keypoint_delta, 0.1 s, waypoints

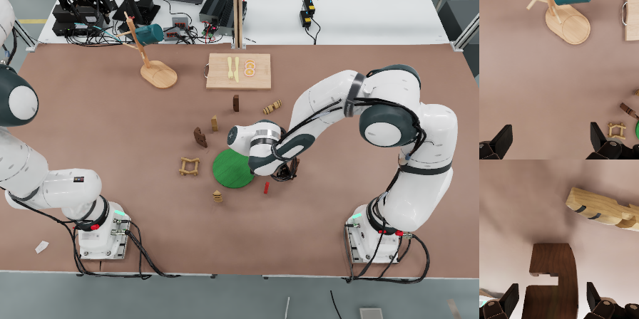R 214 1059 488, 71 71 -2, 1 1 100, 81. L -487 627 822, -3 100 -4, 100 2 -5, 90. Camera 1123, -1 90 44, 100 1 0

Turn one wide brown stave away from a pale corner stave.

R503498498500502499498499508 L500500500504500500495500500
